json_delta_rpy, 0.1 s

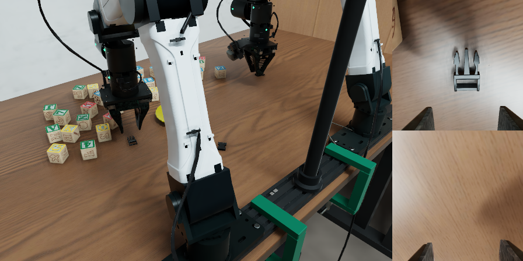R 353 -277 58, -6 2 -100, 94 -35 -6, 38. L 346 171 50, -1 1 -100, -32 -95 -1, 38. Camera -212 458 456, 62 -54 -56, -65 -76 0

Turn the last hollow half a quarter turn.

{"right": {"position": {"x": 3.4, "y": -8.2, "z": 0.2}, "rotation": {"roll": -0.2, "pitch": 0.1, "yaw": -1.4}, "grip": 0.40}, "left": {"grip": 0.39}}
